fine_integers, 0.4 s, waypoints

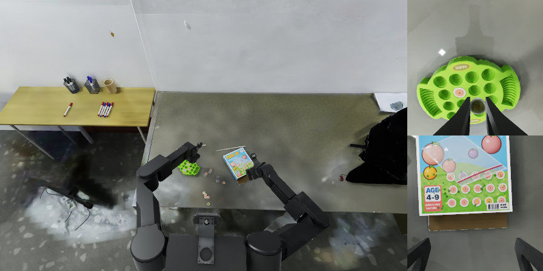R 483 -269 112, 38 19 -90, 43 -90 -1, 85. L 565 114 66, 0 -2 -100, -57 -82 1, 15. Camera -82 -12 1330, 56 4 -83, 4 -100 -2
48295,-26860,11233,-28952,-6489,-6455,8516,56459,11359,6580,29818,-9424,91,1502

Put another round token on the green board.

48354,-26882,11252,-28950,-6515,-6522,8602,57362,11452,5815,29925,-9481,300,0
